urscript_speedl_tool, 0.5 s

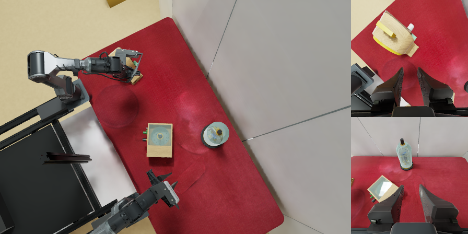R -15 1145 -72, 61 65 45, 57 4 -82, 36. L -233 1214 398, 4 98 17, 99 -2 -11, 34. Camera 1397, 0 99 16, 100 0 0

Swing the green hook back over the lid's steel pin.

speedl(in_tool([-0.007, 0.022, -0.021, -0.07, -0.01, 0.04]), a=5) # right
rq_move(161) # right
speedl(in_tool([-0.086, 0.056, 0.017, -0.11, -0.01, 0.63]), a=5) # left
rq_move(180) # left
